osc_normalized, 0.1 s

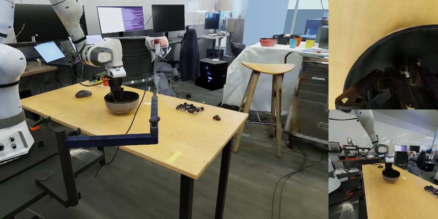R 486 -64 31, -3 -2 -100, 95 32 -3, 19. Camera -316 -940 501, 75 53 -39, 58 -81 0

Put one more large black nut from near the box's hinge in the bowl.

[0.000, 0.000, 0.000, 0.001, 0.007, -0.006, 0.22]
